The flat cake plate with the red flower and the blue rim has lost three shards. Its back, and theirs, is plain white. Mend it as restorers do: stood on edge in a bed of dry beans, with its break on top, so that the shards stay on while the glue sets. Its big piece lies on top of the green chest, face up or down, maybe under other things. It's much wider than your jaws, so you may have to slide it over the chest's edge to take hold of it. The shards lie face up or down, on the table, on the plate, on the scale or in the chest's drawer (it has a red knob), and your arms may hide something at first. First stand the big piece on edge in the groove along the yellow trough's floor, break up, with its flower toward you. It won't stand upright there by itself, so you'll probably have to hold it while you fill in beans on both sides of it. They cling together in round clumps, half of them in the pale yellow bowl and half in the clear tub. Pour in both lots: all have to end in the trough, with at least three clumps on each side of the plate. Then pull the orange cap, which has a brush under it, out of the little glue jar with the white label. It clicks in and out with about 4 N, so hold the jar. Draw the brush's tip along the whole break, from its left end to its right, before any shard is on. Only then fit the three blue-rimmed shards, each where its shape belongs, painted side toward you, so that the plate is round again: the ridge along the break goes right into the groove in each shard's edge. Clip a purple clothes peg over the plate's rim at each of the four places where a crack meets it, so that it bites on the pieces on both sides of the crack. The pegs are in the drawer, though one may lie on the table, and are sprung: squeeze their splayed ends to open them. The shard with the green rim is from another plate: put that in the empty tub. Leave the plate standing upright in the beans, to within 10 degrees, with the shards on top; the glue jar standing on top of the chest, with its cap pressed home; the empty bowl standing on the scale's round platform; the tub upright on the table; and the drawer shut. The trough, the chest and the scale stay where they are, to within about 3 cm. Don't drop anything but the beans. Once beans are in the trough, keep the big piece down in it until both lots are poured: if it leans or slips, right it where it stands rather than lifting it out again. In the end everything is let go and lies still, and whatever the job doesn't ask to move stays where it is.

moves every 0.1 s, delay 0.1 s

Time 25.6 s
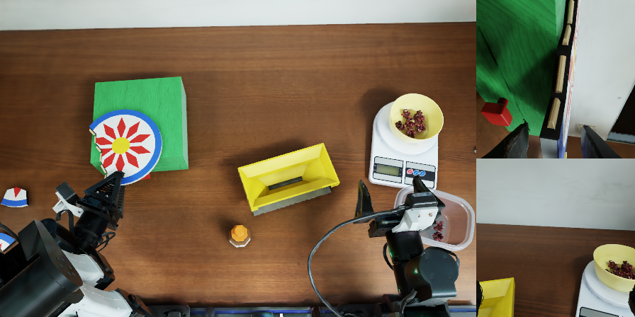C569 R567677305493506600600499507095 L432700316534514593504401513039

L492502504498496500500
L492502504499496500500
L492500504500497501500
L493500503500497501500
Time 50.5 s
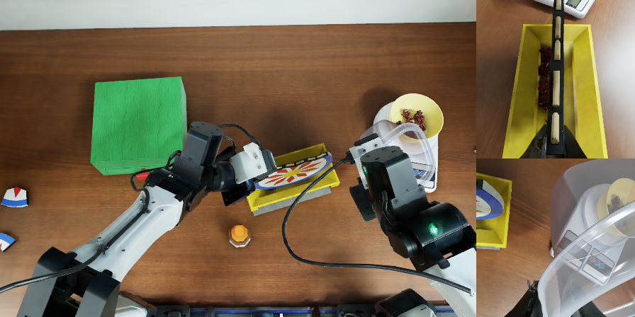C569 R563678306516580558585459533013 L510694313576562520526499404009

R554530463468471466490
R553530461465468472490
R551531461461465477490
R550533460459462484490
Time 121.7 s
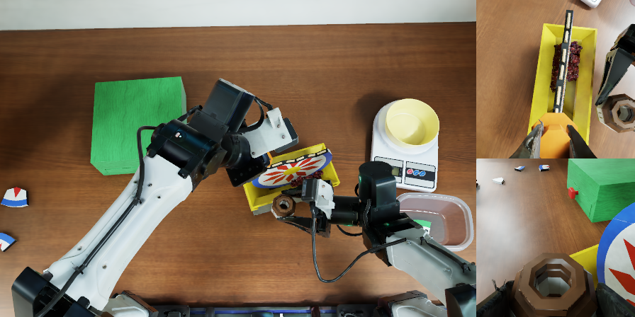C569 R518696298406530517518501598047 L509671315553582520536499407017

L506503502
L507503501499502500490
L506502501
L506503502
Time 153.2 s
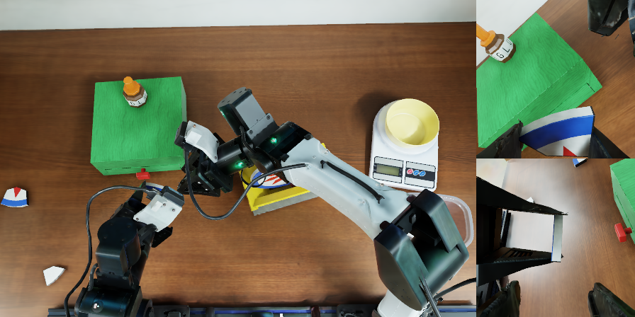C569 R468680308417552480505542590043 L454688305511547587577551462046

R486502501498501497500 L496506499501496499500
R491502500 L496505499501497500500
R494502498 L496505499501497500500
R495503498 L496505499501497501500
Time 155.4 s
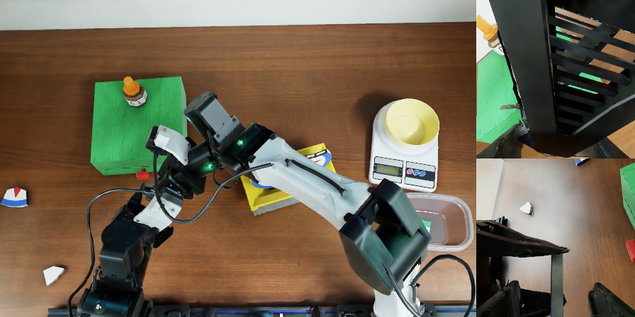C569 R456684307419554478505544589043 L453689305508546588579551466045

R492503500
R494503500
R497504500
R499502502
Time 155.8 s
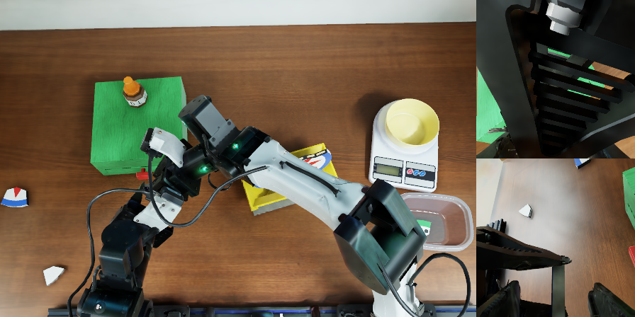C569 R454685306418554479505544590043 L453689305508546588579551466045

hold
hold
hold
R500501501501500501463
R500501501501500501463
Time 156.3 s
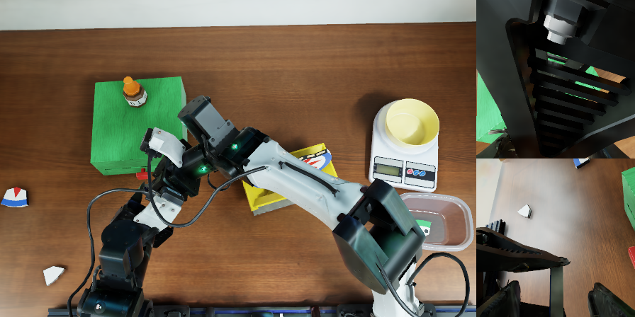C569 R453685306418554479506543590032 L453689305508546588579551466045

R501502500500500500486
R501502498
R501502498
R501502498
R501502498
R501502498
R501502498
R501502498
R501502498
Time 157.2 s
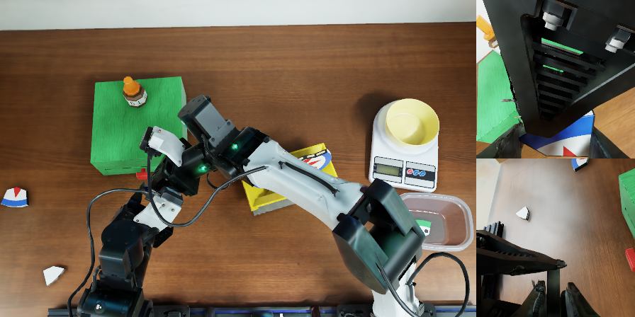C569 R453685307418553480506543590008 L453689305508546588579551466045

R501502498
R501501498
R501501498
R501501498
R501501498
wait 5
L500499500501500500519
L500499500501500500519
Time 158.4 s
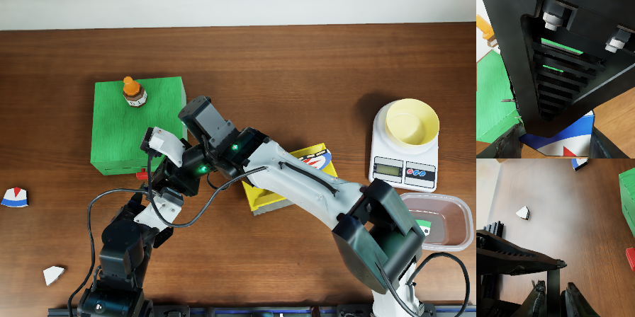C569 R453686307418553480506543590008 L453690305508547588579551466049

L500499500500500500511
R498496504
R498496504
R498496504
R499496504 L500497495502500499500
R499496504 L499494490503501499500
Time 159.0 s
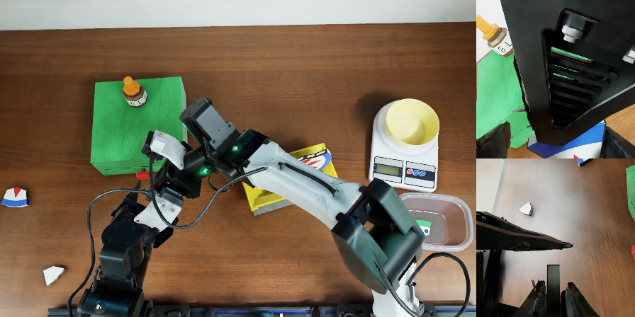C569 R454687306418553478504544590008 L453689304508546589579551467064

R498496504 L498490479504501499500
R498496504 L497488471503500499500
R504494505503502498500 L479494470494490501500
R510494505505501497500 L461498472485479502500
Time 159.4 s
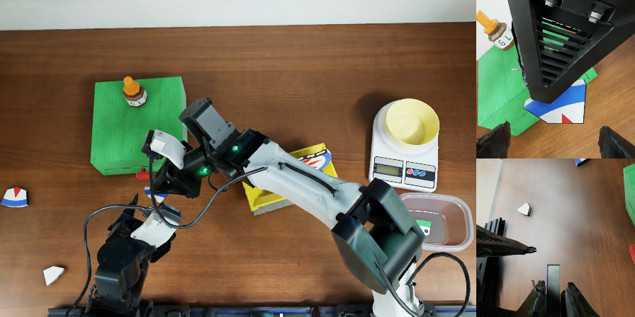C569 R454687306419554479506544590008 L452690296509547588579551465064

R527490508512500492500 L444505475478469501500
R541482512520499489500 L437512475474465499500
R556470520529494484500 L438517473471466495500
R567463528535490481500 L444519473471470491500
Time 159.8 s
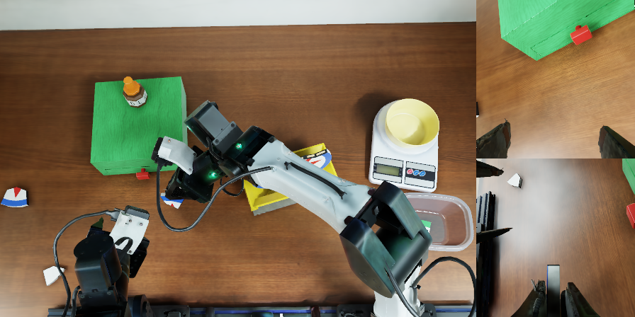C569 R464689304430568479513541590008 L433695286478570568589544484064

R573464532536483477500 L447519475473473486500
R576470532534478474500 L448520475475474482500
R577474532529471472500 L447519476478474479500
R579477532525467470500 L444517478481474478500
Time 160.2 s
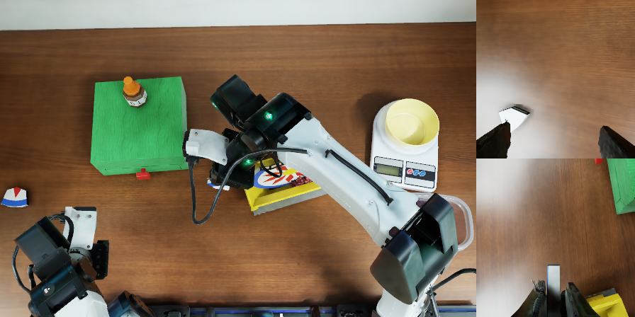C569 R491678309461591489504514599008 L412705274476594523597522513064

R565490531519468474500 L449517482487477480500
R552509527512471477500 L454519485491479482500
R533521518506480484500 L471515493496488490500
R519522512504487491500 L483513500500494496500
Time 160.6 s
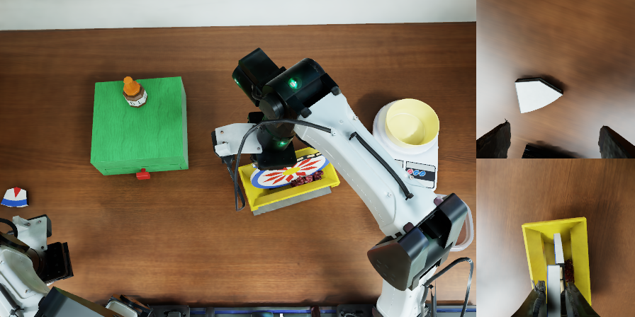C569 R507674315483598495482502598008 L399712269494600503594504533064

R511515506502493495500 L493505502
R509512502500496497500 L496502501
R507508501500498498500
R506508501
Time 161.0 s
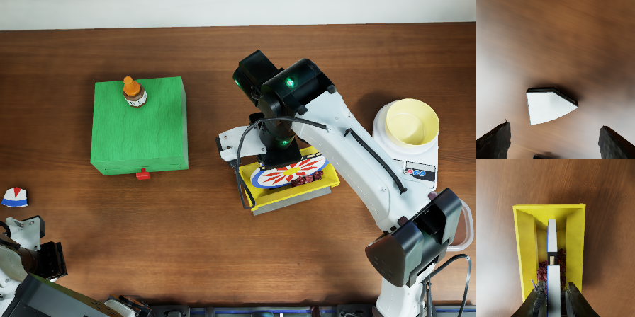C569 R509677317488599497475500597008 L396714269495600503594504535064

R506506501
R506506501
R505504501
R503502501
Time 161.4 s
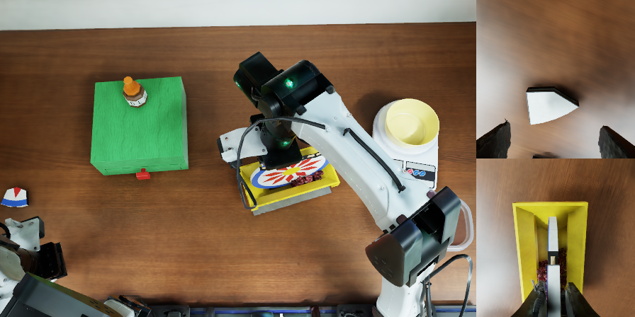C569 R510679317489599496474501597008 L396714269496600503593503536064

R501499500 L499499501
L498499501
L498498501
L498498500
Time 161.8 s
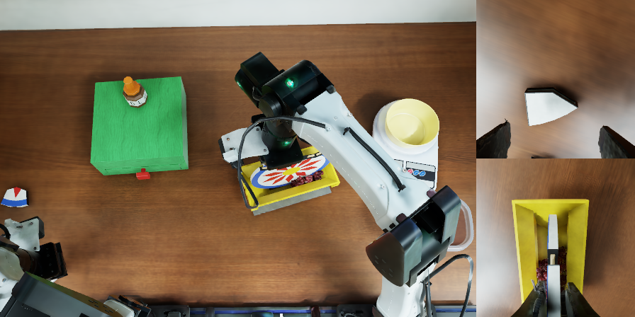C569 R510679317489599496474501596008 L396715269496600504593502536064

L498498500
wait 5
R500498500
R500497500
R500497500
R500497500
R500497500
R500497500
R498497500
R496498499
R496499499
R496500499
R497501498
R497502498
R498502498
R498502498
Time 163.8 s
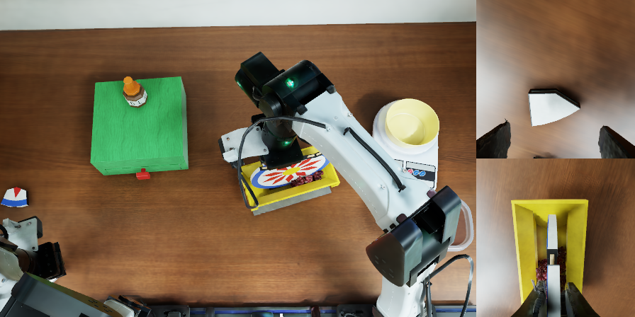C569 R510679317489599496474501596008 L395714269496600504593502537064

R498502498
R498502498
R498502499
R499502499
R498502499
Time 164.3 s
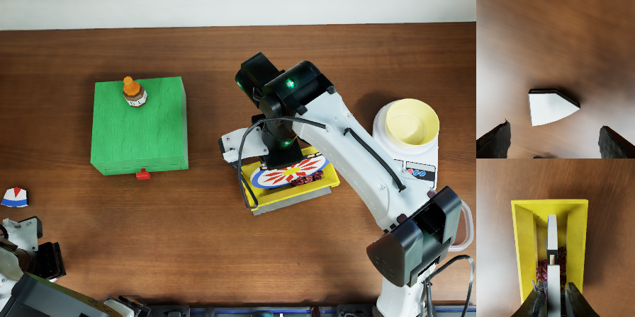C569 R510679317489599497474501597008 L395714269496600504593502537064

R499501499
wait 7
R500498500
R500496500
R500496500
R499496501
R499496501
R499496501
R498496500
R497497500500501500500
R497498500
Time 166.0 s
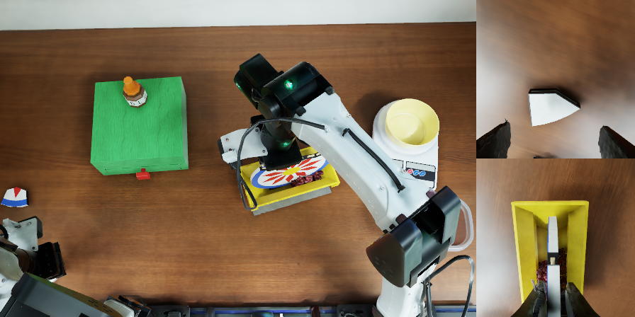C569 R510680317489599496474501597008 L395714269496600504593502537064

R497499501
R498500502
R498501502
hold
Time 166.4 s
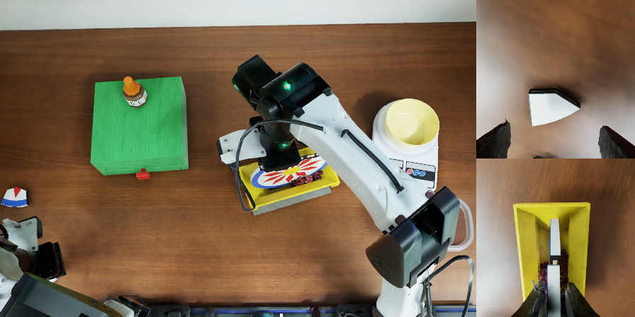C569 R509680316489599496475501597008 L395714269496600504593502537064

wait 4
R499501502
R499502502
R499503502
R499504502
R499505502499500499500
R500507502
R500508502
R499509502
R500510501498500498500
R500511500497500498500
R500512501497500498500
R500512500497500498500
R500511500497500498500
